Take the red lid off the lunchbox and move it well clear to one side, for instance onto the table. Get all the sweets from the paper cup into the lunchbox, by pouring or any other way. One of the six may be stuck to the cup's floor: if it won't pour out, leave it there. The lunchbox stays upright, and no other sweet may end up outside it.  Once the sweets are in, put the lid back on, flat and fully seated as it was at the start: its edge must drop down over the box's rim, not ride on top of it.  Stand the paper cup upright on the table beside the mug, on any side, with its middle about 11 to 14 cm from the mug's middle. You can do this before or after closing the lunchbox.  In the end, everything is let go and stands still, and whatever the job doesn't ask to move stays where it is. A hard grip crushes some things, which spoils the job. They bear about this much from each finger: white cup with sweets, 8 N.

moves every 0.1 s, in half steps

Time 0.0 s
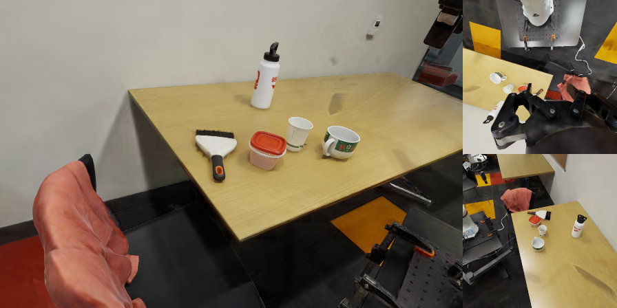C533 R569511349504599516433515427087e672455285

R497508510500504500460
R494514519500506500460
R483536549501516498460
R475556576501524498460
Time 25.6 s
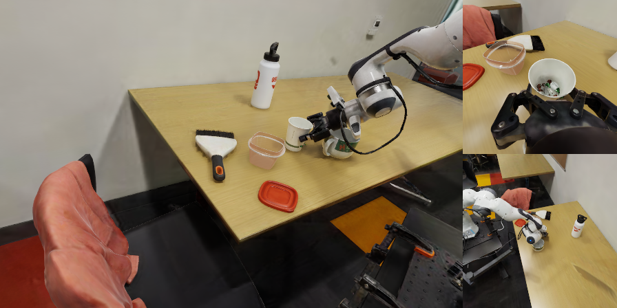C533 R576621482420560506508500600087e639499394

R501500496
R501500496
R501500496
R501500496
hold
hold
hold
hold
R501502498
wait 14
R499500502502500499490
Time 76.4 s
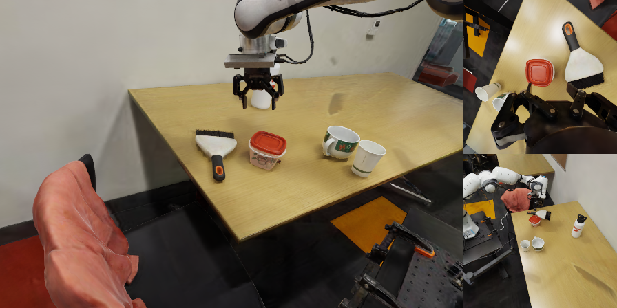C533 R535592456526596490410528534087e590491375

R494500507
R494500507
R494500505
R494502505
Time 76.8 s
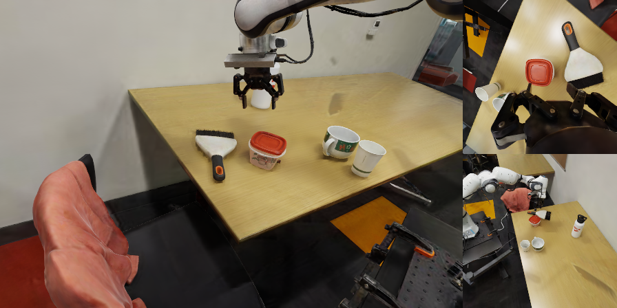C533 R535592456526596490410528534087e590491375

done
